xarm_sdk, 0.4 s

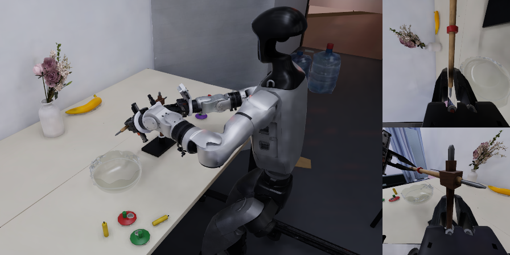R 386 66 142, 64 77 0, 77 -64 -1, 14. L 368 249 184, 85 -18 -50, -52 -5 -86, 9. Camera -264 889 718, 46 -72 -52, -84 -54 0
right.set_servo_cartesian([385.6, 66.1, 142.2, -113.3, -89.6, -16.8])
right.set_gripper_position(137)
left.set_servo_cartesian([368.3, 248.8, 183.6, -120.3, -7.6, -97.3])
left.set_gripper_position(93)

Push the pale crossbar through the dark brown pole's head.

right.set_servo_cartesian([385.6, 66.2, 142.3, -113.1, -89.6, -16.9])
right.set_gripper_position(0)
left.set_servo_cartesian([372.7, 202.2, 184.2, -120.0, -7.4, -97.4])
left.set_gripper_position(45)
